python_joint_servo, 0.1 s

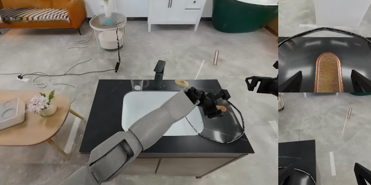R joints 4 -46 -11 108 -55 -43 -15, 620 -499 201, 88 -8 -47, -9 -100 0, 89. L joints 39 -2 -57 -68 7 28 44, 550 -348 61, 1 -84 -55, -100 0 -1, 72. Torso joints -345. Base. Head 0 50. Camera 161 61 664, 64 0 -77, 0 -100 0
right.servo_j([0.073, -0.801, -0.185, 1.886, -0.968, -0.750, -0.261])
right.gripper.move(0.089)
left.servo_j([0.675, -0.028, -0.993, -1.186, 0.127, 0.480, 0.770])
left.gripper.move(0.072)
torso.move(-0.345)
base.move(0.000, 0.000, 0.000)
head.move(0.000, 0.877)

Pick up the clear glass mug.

right.gripper.move(0.090)
left.servo_j([0.673, -0.021, -0.993, -1.211, 0.127, 0.502, 0.783])
left.gripper.move(0.090)
